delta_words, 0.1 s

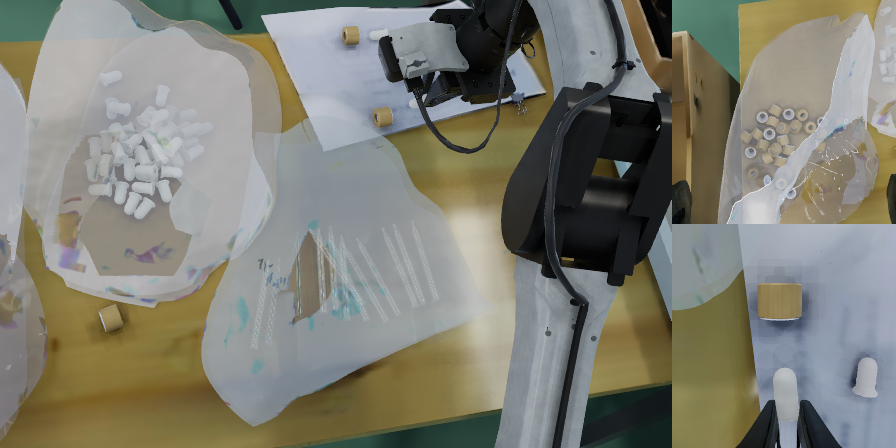R 227 662 518, -25 97 5, -33 -13 93, 12. L -319 394 242, -4 87 49, 100 0 8, 98. Camera 707, 16 88 46, 98 -18 0

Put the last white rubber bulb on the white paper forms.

R left 5 down 9 near 2 tipnear 1 close 7 L right 0 tipaway 0 open 1
